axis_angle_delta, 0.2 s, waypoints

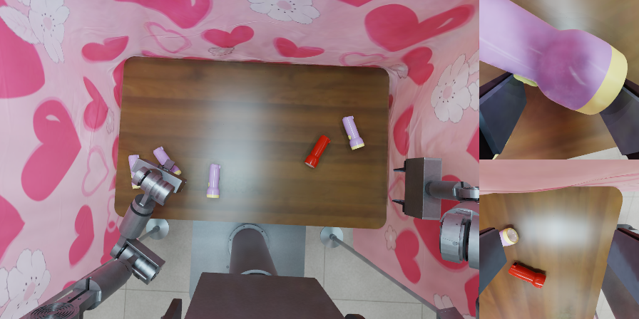R 318 -416 204, 1 -2 -100, -100 1 -1, 82. L 314 306 45, 1 0 -100, -41 -91 0, 55. Camera 333 58 1068, 5 0 -100, 5 -100 0

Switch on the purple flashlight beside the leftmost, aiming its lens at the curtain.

right position: 0.0 0.0 0.0; rotation: -0.44 -0.06 0.89 0.1
left position: 0.9 0.0 0.6; rotation: 0.01 0.00 1.00 9.4; gripper: 4.9
